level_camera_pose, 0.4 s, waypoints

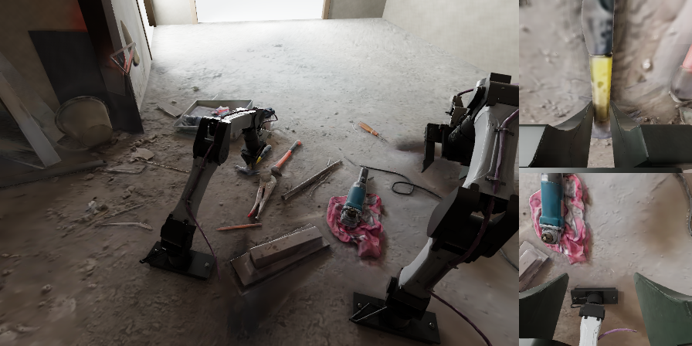R 474 472 545, 13 89 44, 96 1 -29, 87. L -36 774 932, 13 97 20, 85 -1 -53, 20. Camera 790, 0 66 75, 100 0 0
R619618386513589544596501471087 L491694483513597520585499447020

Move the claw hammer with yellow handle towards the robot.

L491681483513597520585499447000
